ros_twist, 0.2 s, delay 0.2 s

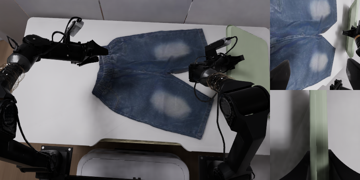R 425 -379 103, 42 -80 -43, -2 -48 87, 18. L 377 149 189, 20 -79 -58, 2 -58 81, 70. Camera 71 2 858, 27 2 -96, 6 -100 0

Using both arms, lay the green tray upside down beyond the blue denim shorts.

right_twist: {linear: {x: 0.003, y: -0.003, z: -0.010}, angular: {x: 0.02, y: 0.00, z: 0.00}}
right_gripper: {position: 0.016}
left_twist: {linear: {x: 0.000, y: 0.000, z: 0.000}, angular: {x: 0.00, y: 0.00, z: 0.00}}
left_gripper: {position: 0.070}
